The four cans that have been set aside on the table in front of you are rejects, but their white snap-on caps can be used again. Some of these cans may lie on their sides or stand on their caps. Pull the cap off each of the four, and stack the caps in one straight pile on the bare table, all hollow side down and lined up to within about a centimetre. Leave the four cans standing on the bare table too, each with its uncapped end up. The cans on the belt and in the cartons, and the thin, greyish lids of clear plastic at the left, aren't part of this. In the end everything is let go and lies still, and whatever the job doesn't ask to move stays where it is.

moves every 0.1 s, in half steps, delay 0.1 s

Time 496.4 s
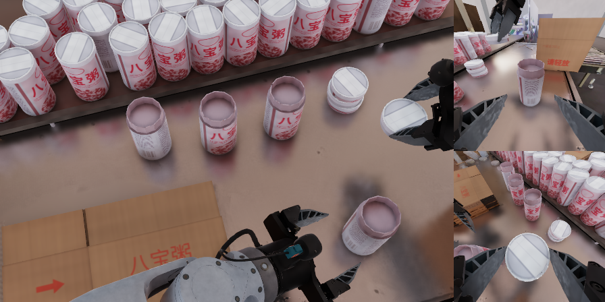C565 R565664345448581528549502587063e628587260 L542679298579545542547500412082e421632241

R531544570507548504490
R521536546505530504490
R515528527504516501490
R509516513502506501490
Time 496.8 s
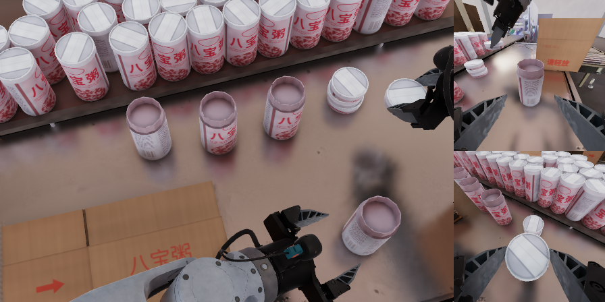C565 R570670356454577544569500572063e627587263 L542679298579545542547500412082e420632241

R503508503
hold
hold
hold
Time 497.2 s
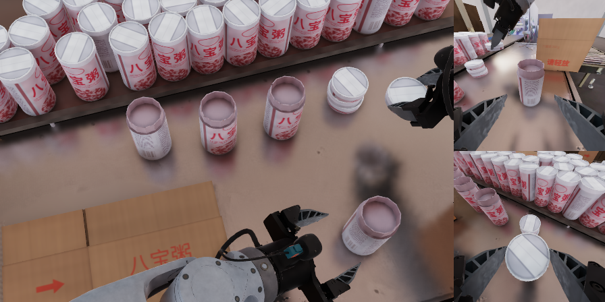C565 R570671357454577544570500572063e626588264 L542679298579545542547500412082e420632241

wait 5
R491502510
R482502518
R462506536
R447512551
R434516559
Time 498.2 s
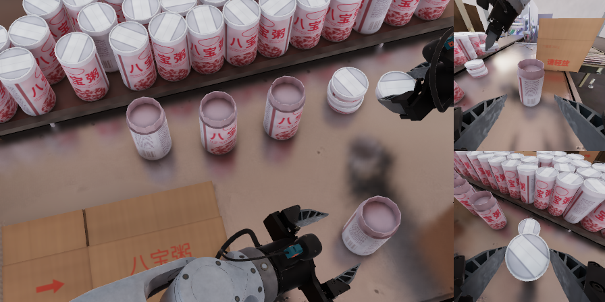C565 R564672363454577544570500571063e623588271 L542679298579545542547500412082e420632241

R431518561
R446522548
R458528535
R480532517
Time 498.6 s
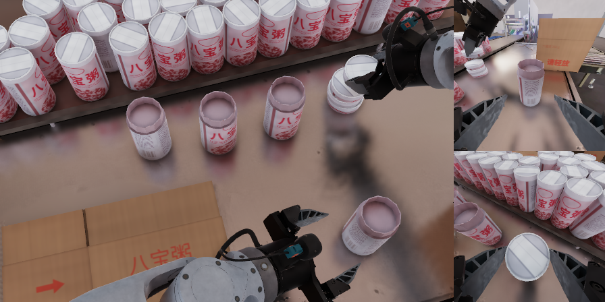C565 R554677373454577544570500572063e616591282 L542679298579545542547500412082e420632241

R490532505
R500522500
R500514500
R499506502500502500520
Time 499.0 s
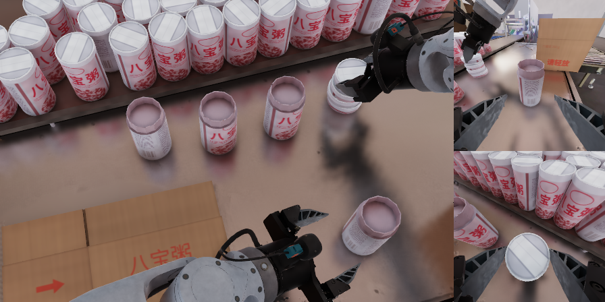C565 R553681374454577544569500572063e613592285 L542679298579545542547500412082e420632241

R500504500500502500520
R500500500500500500517
hold
hold
